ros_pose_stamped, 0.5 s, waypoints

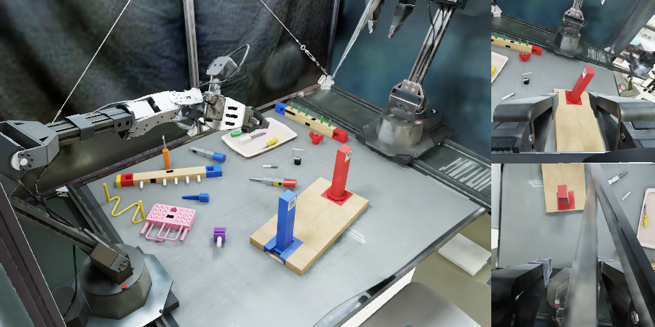R -21 -242 425, -3 26 -96, 99 10 -1, 40. L 22 84 279, -12 -90 -42, -94 -3 34, 33. Camera -573 586 755, 63 -49 -60, -62 -79 0
right_pose: {position: {x: -0.0214, y: -0.2423, z: 0.4252}, orientation: {x: -0.664, y: -0.736, z: -0.087, w: 0.102}}
right_gripper: {position: 0.0402}
left_pose: {position: {x: 0.0225, y: 0.0836, z: 0.2786}, orientation: {x: 0.664, y: -0.519, z: 0.271, w: 0.465}}
left_gripper: {position: 0.0333}

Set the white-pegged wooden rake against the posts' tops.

right_pose: {position: {x: -0.0186, y: -0.2419, z: 0.4252}, orientation: {x: -0.669, y: -0.731, z: -0.088, w: 0.103}}
right_gripper: {position: 0.0399}
left_pose: {position: {x: 0.0241, y: 0.0824, z: 0.2646}, orientation: {x: 0.670, y: -0.523, z: 0.262, w: 0.458}}
left_gripper: {position: 0.0320}
